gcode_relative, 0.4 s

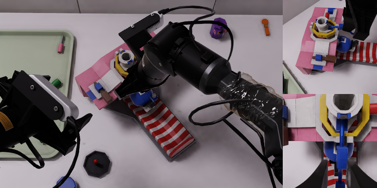R 335 3 172, 23 19 -95, 62 -78 0, 18. L 232 138 289, 63 -48 -61, -65 -75 -9, 97. Camera -28 -8 864, 43 2 -90, 2 -100 -1

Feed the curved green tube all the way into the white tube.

T1 G91 G1 X0.1 Y0.3 Z0.7
T2 G91 G1 X0.0 Y0.0 Z0.0 A0.0 B0.0 C0.0 S98.7
